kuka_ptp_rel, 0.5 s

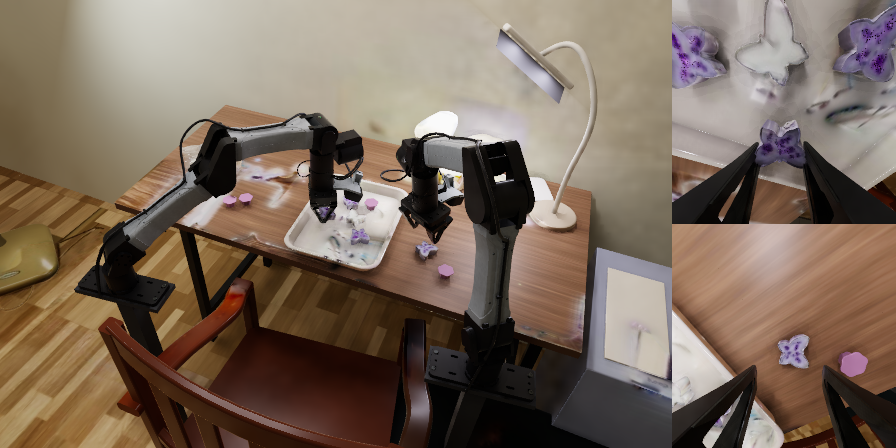R joints 33 106 80 -60 10 70, 313 -236 70, 13 -12 -98, -61 -79 2, 67. L joints -47 150 145 -84 0 21, 340 30 40, 1 -2 -100, -93 -37 0, 46. Camera -608 -261 872, 72 20 -66, 27 -96 2

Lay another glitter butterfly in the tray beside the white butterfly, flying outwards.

R: PTP_REL {A1 -0.20, A2 -0.09, A3 0.08, A4 -0.17, A5 -0.01, A6 -0.20}
R: GRIP(67.6)
L: PTP_REL {A1 -0.03, A2 0.28, A3 0.65, A4 -0.33, A5 0.08, A6 -0.03}
L: GRIP(35.6)
